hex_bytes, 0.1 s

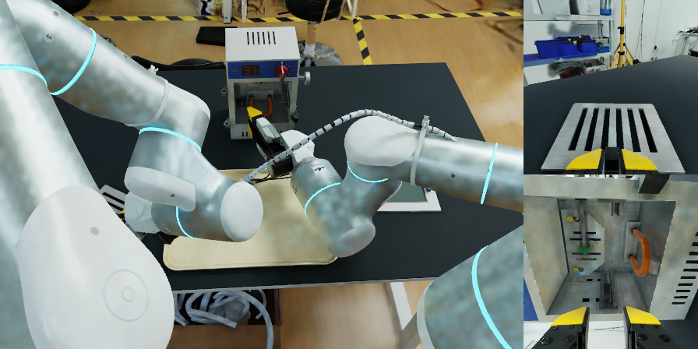R -20 741 759, -41 1 91, 0 100 -1, 32. L -307 829 527, -77 52 37, 44 1 90, 12. Camera 857, 1 79 62, 100 -1 0

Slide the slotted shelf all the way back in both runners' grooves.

800800800800800800C618378017E0800800800FFF
